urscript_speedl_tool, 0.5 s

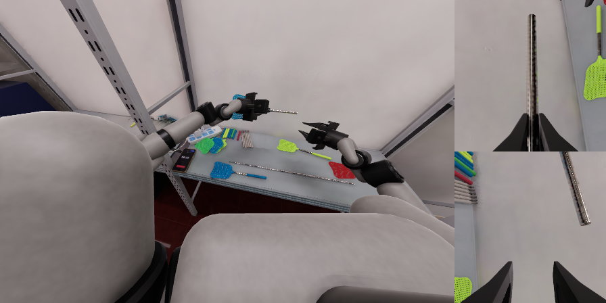R 302 299 420, -50 16 85, 25 -92 32, 29. L 161 258 486, 93 27 25, -12 86 -50, 8. Base. Camera 530, -1 72 70, 100 1 0

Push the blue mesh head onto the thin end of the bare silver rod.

speedl(in_tool([-0.122, -0.055, 0.030, 0.19, -0.52, 0.99]), a=5) # right
rq_move(169) # right
speedl(in_tool([0.037, -0.077, -0.024, 0.01, 0.00, 0.00]), a=5) # left
rq_move(255) # left
set_base([0.000, 0.000, 0.000])
